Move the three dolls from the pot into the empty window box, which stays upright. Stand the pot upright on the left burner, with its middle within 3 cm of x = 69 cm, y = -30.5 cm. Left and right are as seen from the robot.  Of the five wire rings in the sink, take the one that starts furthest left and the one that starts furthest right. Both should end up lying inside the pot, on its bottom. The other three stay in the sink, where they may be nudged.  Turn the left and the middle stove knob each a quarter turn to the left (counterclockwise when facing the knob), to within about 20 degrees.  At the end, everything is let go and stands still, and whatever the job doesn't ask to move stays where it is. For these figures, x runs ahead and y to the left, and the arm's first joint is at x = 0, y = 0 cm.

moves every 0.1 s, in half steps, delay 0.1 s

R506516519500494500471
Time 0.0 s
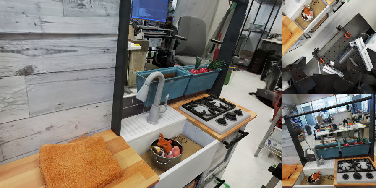C525 R581473313501600502599500489085

R512532536500488500471
R523564574500476500471
R534594606497468500490
R543620633497458500481
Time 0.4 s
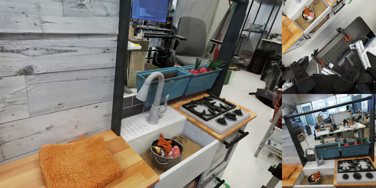C525 R583475318500600502600500493068

R549638649497452500495
R553648659497450500500
R556652662497448500500
R556656664497448500500
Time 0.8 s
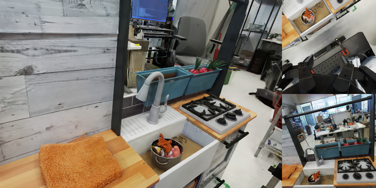C525 R588490336500600502599500512056

R556658664497446500500
R554660663497446500500
R554660663497448500500
R554662660497446500500
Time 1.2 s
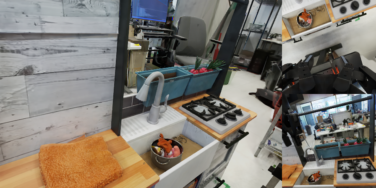C525 R595510358500600501593500536056

R554664660497446500500
R553668656499446501500
R552670654500446500500
R552672654500446500500
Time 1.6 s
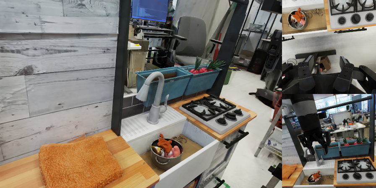C525 R600527375500600500584500554056

R550672653500446500500
R550674653500446500500
R549674652500446500500
R549672649500448500500
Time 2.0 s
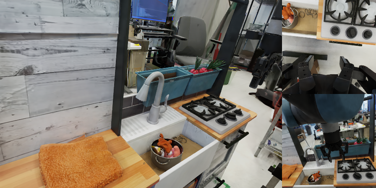C525 R606547394500600500570500571056

R549668646499448499500
R544652629497454500500
R540636616497458500500
R531608589499468501500
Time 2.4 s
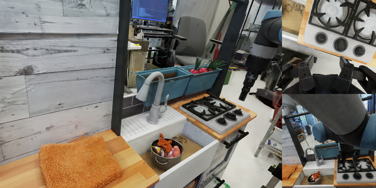C525 R612566412500600500554500584056

R525584567500476500500
R517556542500484500500
R511536523500490500500
R507520510
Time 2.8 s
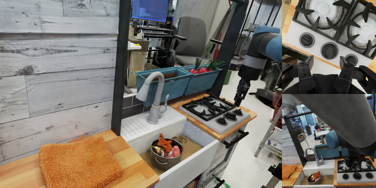C525 R615577421500600500544500590056

R504512504
R503508500
R501506499
R501506499
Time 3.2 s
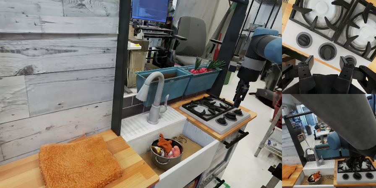C525 R615578422500600500542500591056

R501504499
hold
hold
hold
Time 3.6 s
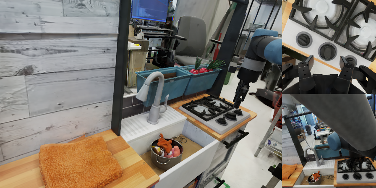C525 R615579422500600500542500591056

hold
R500516500500500500478
R501536501500498500478
R501550501500498500478
R501558501
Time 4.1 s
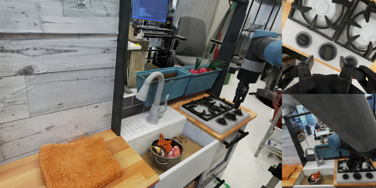C525 R615581422500600500542500591051

R501556501500498500488
R501552501
R500538500
R500524500
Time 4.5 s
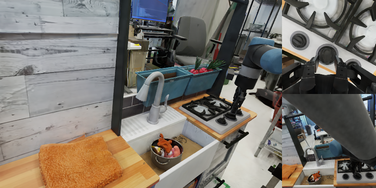C525 R616587422500600500541500591034

R500514500
R500506500
hold
hold
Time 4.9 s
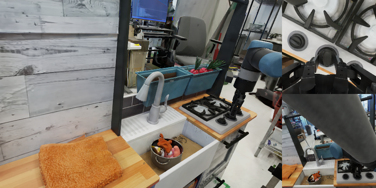C525 R616590422500600500541500591034

hold
hold
R500500500500482500489
R500500500500466500489
R500500500500430500489
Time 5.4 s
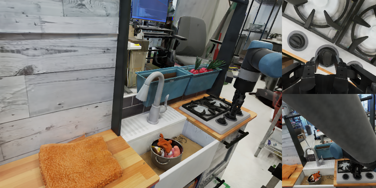C525 R616590422500600500539500592034

R500500500500398500490
R500500500500372500500
R500500500500354500500
R500500500500346500500
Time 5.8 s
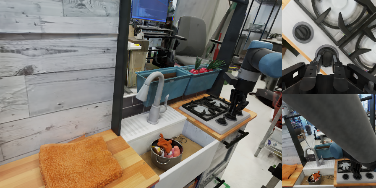C525 R616590422500600500503500600023

R500500500500340500500
R500500500500342500500
R499500499500344500500
R499500499500358500500
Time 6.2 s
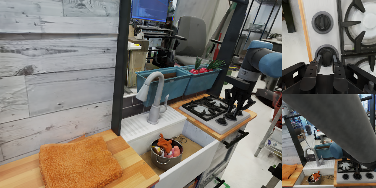C525 R616590422500600500442500581023

R499500499500374500500
R499500499500402500500
R500500497500424500500
R500500497500450500500
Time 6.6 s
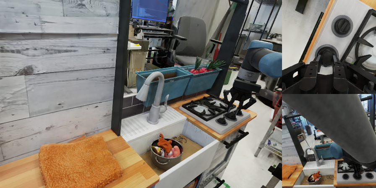C525 R615590422500600500408500540023

R501500499500470500500
R500500497499484499500
R500500497499492499500
hold
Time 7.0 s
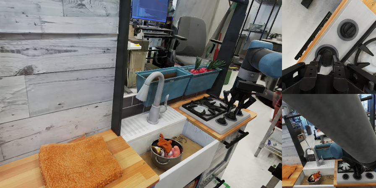C525 R615590422500600500403500524023

hold
hold
hold
hold
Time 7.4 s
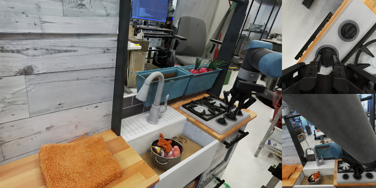C525 R616590422500600500403500523023

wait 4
R499476501
R499454501
R481446485501526501500
R461446471501552501500
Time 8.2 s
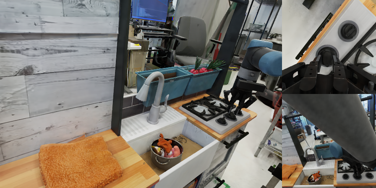C525 R616588422500600499403501523023

R441458451501580501500
R423470438500600500500
R421480437500604500500
R424488440500600500500
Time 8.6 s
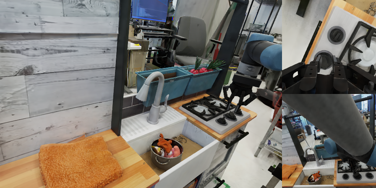C525 R610583417500600499413501550023

R439498450500582500500
R452506460501562501500
R467522474501540501500
R478534482501524501500
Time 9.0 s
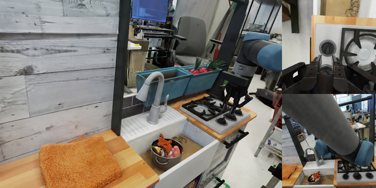C525 R602583411500600499436501577023

R486540491500512500500
R490546493
R495538494
R496526496
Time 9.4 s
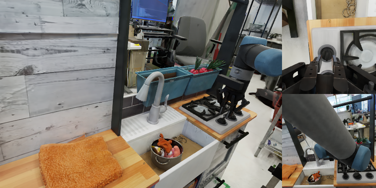C525 R600588410500600499442501582023

R497516497
R497510500
R497506500
R497504500
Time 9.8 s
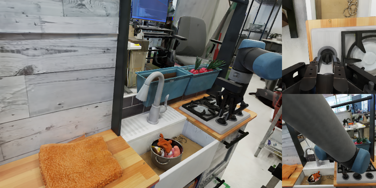C525 R600589409500600499443501582023

hold
hold
hold
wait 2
R500500500501484501489
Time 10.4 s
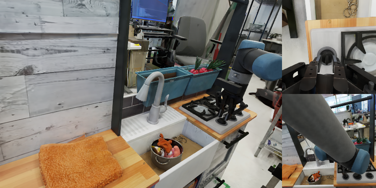C525 R600590409500600499442501582023

R500500500501468501489
R500500500500432500489
R501500499500402500490
R503500497500376500500
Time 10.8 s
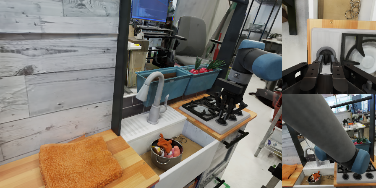C525 R600590410500600500432500574014

R503500497500360500500
R501500499500350500500
R503500497500346500500
R502500496500346500500
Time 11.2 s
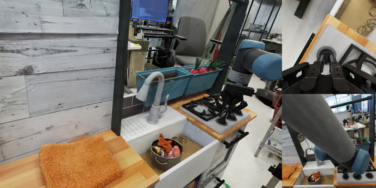C525 R600590410500600500404500527012

R502500496500348500500
R502500496500364500500
R502500496500378500500
R503500497500404500500
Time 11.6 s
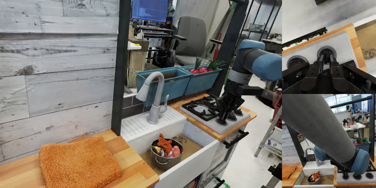C525 R600590410500600500406500466012

R503500497500426500500
R503500497500452500500
R503500497499472499500
R503500497499486499500
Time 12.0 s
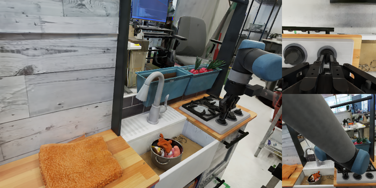C525 R600590410500600500423500436012

R502500496499494499500
R502500496
hold
hold
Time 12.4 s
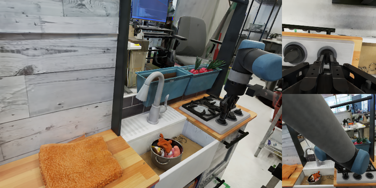C525 R600590410500600500426500433012

R501500499500500500540
R501498499500500500540
R501474499500500500540
R501450499500500500540
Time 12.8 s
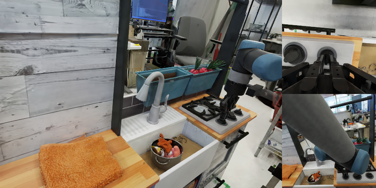C525 R600590409500600500426500433017

R462438483500518500534
R425432467500534500520
R376448447501556501505
R338468430501572501500
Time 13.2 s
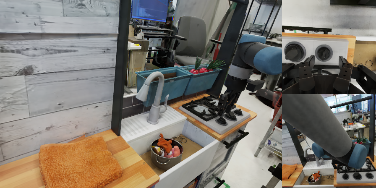C525 R596584407501600499422500437053

R313484418501584501500
R299496412500592500500
R296512406506594500500
R295524402508594500500
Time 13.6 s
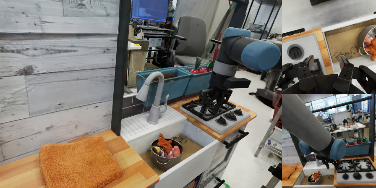C525 R576582398500600499406500466055

R306544399520584501500
R319564395528574501500
R345572402533560500500
R368576410534550498500
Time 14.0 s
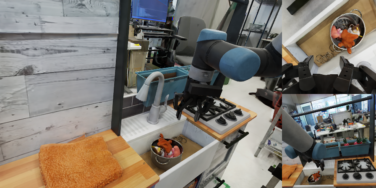C525 R552586387501600506400501501055

R400564429528538498500
R425552444521528499500
R452536463514518500500
R472522477508510500500
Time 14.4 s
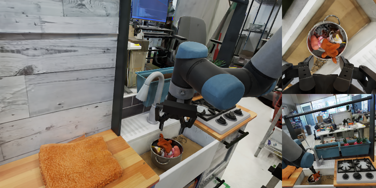C525 R539594378504598518402501518055

R486514488506506500500
R493508493
R497506497
R500504497
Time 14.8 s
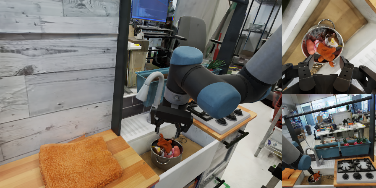C525 R536595376505598520402500521055

R500504497
hold
hold
hold
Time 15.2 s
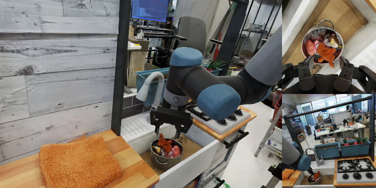C525 R536596375505598521402500522055

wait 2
R500520506494500503500
R501544510490498504500
R505560514490498504500
R508568517493500504500
R509564516
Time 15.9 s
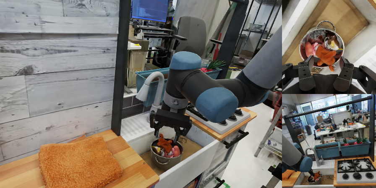C525 R536600376504598518402500521055

R509556516
R509546513
R509540513
R507528513
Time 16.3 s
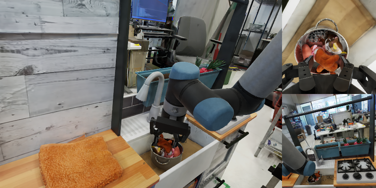C525 R537607377503599516402500522055

R504516510
R503508509
R501502507
R501500507
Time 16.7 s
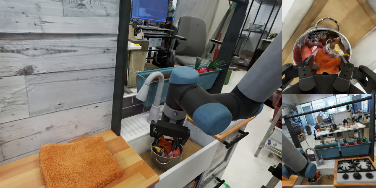C525 R538610377503599516402500522055

R501500507
R501498507
R500498506
R501498504
hold
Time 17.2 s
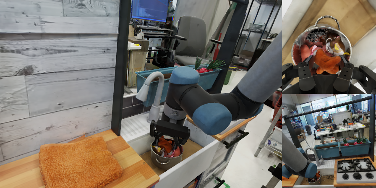C525 R538610378503599516402499522055

hold
hold
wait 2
R499500499499500499460
R499500499499500499460
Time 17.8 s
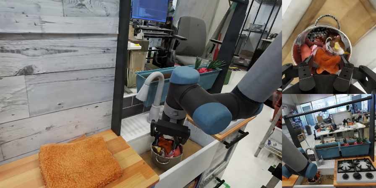C525 R538610378503599517402499522055

R499500499500500500460
hold
R497498500500500500460
R497498500500500500460
